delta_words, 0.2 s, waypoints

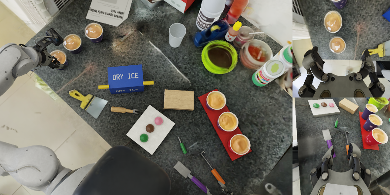R 273 1080 -80, -34 46 82, 87 -17 46, 44. L -399 1020 467, 23 86 45, 69 18 -70, 120. Camera 1174, 0 97 26, 100 0 0

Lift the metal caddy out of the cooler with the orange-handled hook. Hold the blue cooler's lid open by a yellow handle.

R right 6 up 10 away 2 cw 8 tipright 4 open 1 L right 17 up 9 near 18 tipaway 7 cw 6 tipleft 1 close 6
